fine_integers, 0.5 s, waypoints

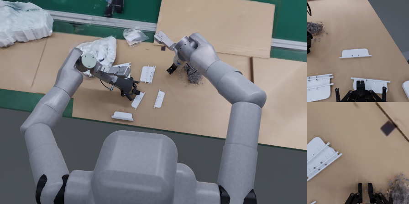R 559 -82 13, 15 15 -98, 70 -71 0, 12. L 432 70 27, -22 -80 -56, -96 27 0, 0. Camera -15 -25 1175, 34 2 -94, 7 -100 0
55856,-8192,1292,-28200,-11566,-2973,1244,43238,7037,2700,13701,-18068,7297,0

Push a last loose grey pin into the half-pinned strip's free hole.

55150,-8497,2318,-25248,-16376,-2641,1122,43223,7013,2690,13702,-18082,7300,0
